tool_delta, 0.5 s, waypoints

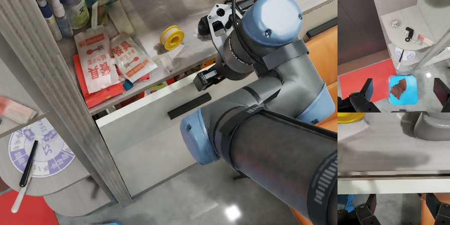R 114 710 394, -12 96 23, 88 -1 48, 74. L -409 247 10, -11 86 49, 98 2 17, 87. Camera 891, 0 92 40, 100 0 0

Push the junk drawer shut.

R525499508500500500501 L500500500500500500501
